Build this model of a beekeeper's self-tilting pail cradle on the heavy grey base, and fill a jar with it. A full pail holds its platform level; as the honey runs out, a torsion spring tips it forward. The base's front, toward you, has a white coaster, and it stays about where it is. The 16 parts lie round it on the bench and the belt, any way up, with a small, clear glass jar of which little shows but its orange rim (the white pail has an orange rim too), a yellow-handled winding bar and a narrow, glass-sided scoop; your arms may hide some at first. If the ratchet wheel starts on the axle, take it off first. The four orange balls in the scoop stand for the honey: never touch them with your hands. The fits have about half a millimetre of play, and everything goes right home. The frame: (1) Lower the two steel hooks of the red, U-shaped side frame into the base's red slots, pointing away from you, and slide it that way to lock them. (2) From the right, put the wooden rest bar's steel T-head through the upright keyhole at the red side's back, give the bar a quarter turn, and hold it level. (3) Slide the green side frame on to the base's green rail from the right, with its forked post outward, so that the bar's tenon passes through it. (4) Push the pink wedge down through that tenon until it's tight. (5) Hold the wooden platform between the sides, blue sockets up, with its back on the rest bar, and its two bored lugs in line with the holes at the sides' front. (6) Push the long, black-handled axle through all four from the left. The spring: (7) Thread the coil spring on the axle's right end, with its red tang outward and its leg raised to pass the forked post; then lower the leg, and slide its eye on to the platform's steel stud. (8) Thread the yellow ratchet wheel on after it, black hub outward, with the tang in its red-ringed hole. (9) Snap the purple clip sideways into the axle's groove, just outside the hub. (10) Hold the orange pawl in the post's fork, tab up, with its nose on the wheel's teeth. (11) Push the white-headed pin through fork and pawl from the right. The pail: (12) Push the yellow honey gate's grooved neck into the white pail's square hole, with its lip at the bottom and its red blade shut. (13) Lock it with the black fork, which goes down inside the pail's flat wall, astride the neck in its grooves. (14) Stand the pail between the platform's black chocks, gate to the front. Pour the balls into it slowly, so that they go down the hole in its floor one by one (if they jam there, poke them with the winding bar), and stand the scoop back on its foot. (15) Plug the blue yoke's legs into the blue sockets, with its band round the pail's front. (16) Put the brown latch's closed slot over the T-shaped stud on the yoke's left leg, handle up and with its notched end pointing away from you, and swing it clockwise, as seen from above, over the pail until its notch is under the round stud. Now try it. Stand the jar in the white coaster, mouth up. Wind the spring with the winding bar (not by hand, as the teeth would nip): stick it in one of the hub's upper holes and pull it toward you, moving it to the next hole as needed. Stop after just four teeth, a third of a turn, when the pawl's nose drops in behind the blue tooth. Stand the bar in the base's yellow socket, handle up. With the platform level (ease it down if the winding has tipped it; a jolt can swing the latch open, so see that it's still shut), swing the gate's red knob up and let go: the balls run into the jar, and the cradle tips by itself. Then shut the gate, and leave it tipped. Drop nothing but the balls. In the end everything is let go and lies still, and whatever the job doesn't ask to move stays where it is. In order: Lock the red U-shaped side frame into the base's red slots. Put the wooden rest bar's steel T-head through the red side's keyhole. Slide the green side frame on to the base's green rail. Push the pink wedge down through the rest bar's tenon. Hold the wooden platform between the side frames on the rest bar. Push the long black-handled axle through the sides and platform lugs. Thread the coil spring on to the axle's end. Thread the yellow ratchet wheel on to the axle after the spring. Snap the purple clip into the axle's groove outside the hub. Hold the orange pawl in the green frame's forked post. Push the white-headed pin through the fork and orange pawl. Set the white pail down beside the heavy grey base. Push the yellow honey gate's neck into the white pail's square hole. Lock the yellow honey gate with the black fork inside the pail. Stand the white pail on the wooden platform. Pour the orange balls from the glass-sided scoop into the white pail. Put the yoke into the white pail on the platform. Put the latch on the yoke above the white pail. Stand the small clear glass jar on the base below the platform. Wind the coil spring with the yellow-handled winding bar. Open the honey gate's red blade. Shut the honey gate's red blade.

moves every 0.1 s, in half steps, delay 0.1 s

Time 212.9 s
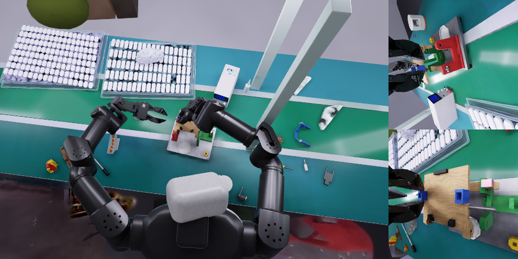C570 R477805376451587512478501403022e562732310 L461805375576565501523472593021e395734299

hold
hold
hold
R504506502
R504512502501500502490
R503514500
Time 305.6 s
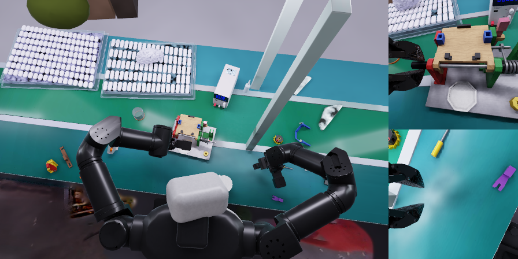C570 R591843328496599510403499475035e616709281 L463827363503586550482550415018e412710313

R604500616514508501500e479508528
R601490609516504500500e480508526
R588482599516502500500e480508524
R577476582512500498500e484506521
R563476565509498498500e485506517
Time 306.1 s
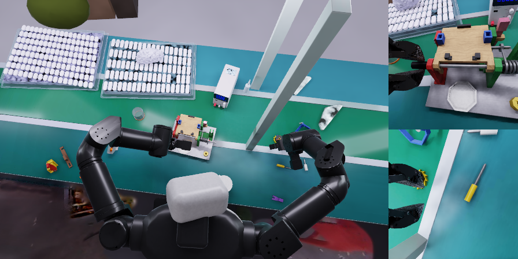C570 R611841352494598521403499478035e612710287 L463827363503586550482550415018e412710313

R543480550509498498500e489504512
R525488531e493502508
R512496511e495502504
R504500502
hold
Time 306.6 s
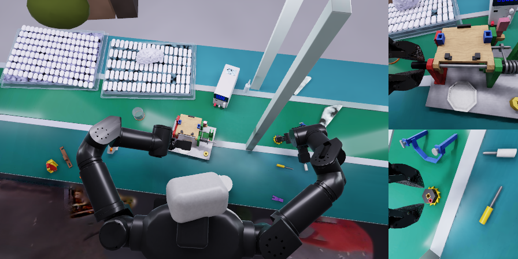C570 R619837360495597525403501477035e610711289 L463827363503586550482550415018e412710313

hold
hold
R498512504502502499518
R497524505502504499518
R497530505502504499514
R497520505502502499505
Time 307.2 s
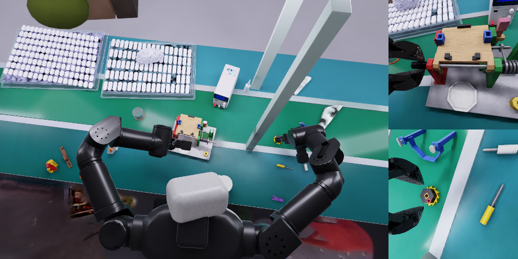C570 R619840361496596526402501479050e609713290 L463827363503586550482550415018e412710313

R499520506
R499524511
R498528510
R498522507
R499516506
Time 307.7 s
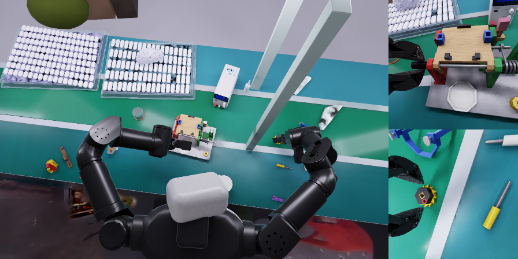C570 R619846362496596526402502479052e607718292 L463827363503586550482550415018e412710313

R498514507
R498508504500500500460
R498502504500500500460
R500500503502500499460
R500500503500500500461
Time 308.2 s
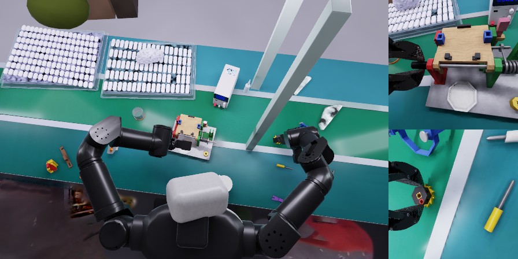C570 R619848363497596527402502479040e605720293 L463827363503586550482550415018e412710313

R498500501500500500461
R498500501500500500461
R498488501
R498476501
R503468503
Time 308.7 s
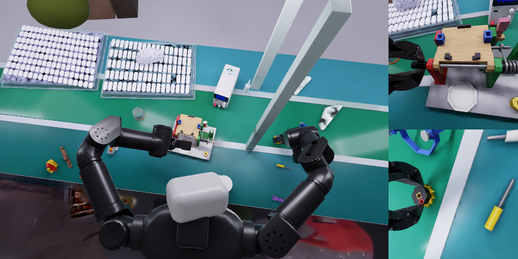C570 R618846363496596526402502479040e606719293 L463827363503586550482550415018e412710313

R501468502
R501468502
R501468502
R503470500
R503484500
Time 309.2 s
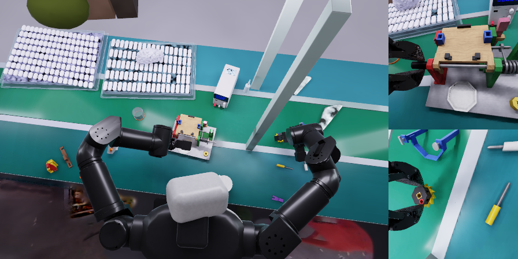C570 R618840363496596526402502479040e608714291 L463827363503586550482550415018e412710313

R503494500
hold
hold
R500502490498502501490e506498495
R494504461494508502490e518494481
R480506424488512507490e532490464
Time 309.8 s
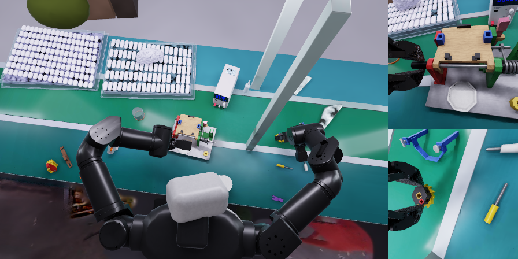C570 R619839359497597525402502482040e611712288 L463827363503586550482550415018e412710313

R457502396483514514490e544488446
R437494381483514517490e551490430
R418478376482510519490e554492418
R404462375482504519490e551494410
R398448387487498518490e544498405
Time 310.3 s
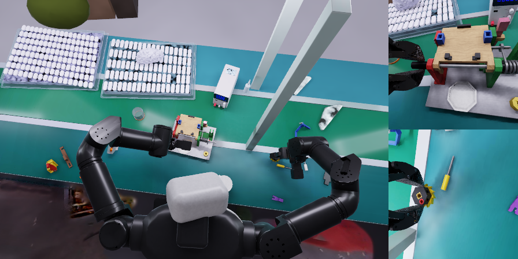C570 R604837327487599508401487493040e621710271 L463827363503586550482550415018e412710313

R400438398493492516490e537504406
R412436414497490513490e528508411
R426440431500488510490e520510422
R445452452502490509490e512510442
R469468474502494506490e506506467
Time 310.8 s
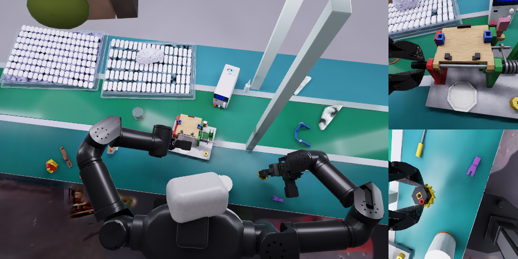C570 R586824306478597502403478486040e628711253 L463827363503586550482550415018e412710313

R487486493e503502487
R496496501
hold
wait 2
R497500500e499500506
R490504498493504508490e497498515
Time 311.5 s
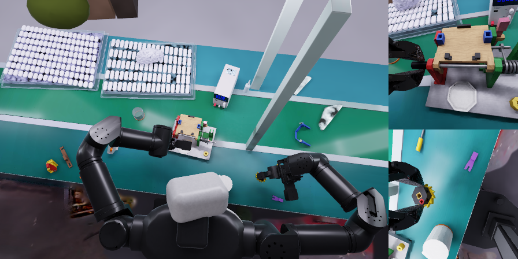C570 R583822304476597502404476484040e629712250 L463827363503586550482550415018e412710313

R477508498487508516490e494498531
R470512504482514522490e491502546
R455514511478518530490e487508557
R440514525478524536490e482518566
R425512540477528542490e475532571
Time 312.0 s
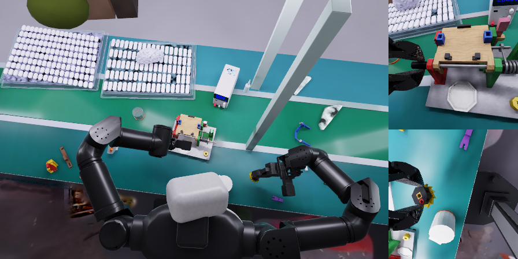C570 R571823306452587492412452503040e626715261 L463827363503586550482550415018e412710313

R409510556479532548490e468546572
R399510569480536552490e461560570
R396508579484540554490e457574561
R401508588487544554490e452584549
R412508592490546554490e448590537
